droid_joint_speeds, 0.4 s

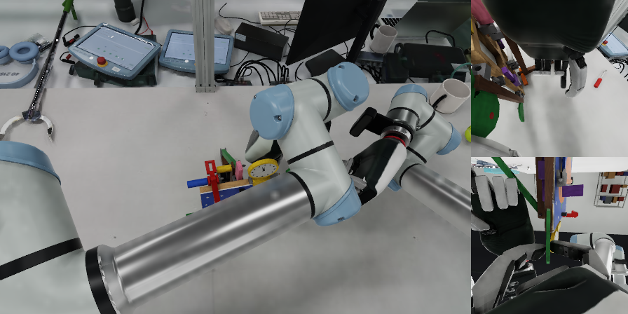R joints 61 -50 36 -22 220 -137, 493 -228 204, 10 99 1, -99 10 -1, 4, tips 22 116 198, 29 134 200, 11 102 144, -14 105 142, -31 108 141. L joints -29 -182 -38 -76 272 -178, 628 -209 100, 5 -60 -80, 16 80 -58, 23, tips -29 102 209, -31 138 211, -15 98 148, 10 103 143, 26 109 141. Camera 189 -13 804, 52 -6 -85, -5 -100 4

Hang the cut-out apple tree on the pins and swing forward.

[0.00, 0.04, -0.07, 0.06, 0.00, 0.04, 1.00, 0.000, 0.000, 0.000, 0.000, 0.000, 0.000, 0.000, 0.000, 0.000, 0.000, 0.000, 0.000, 0.000, 0.000, 0.000, 0.00, 0.00, 0.00, 0.00, 0.00, 0.00, 0.68, 0.000, 0.000, 0.000, 0.000, 0.000, 0.000, 0.000, 0.000, 0.000, 0.000, 0.000, 0.000, 0.000, 0.000, 0.000]
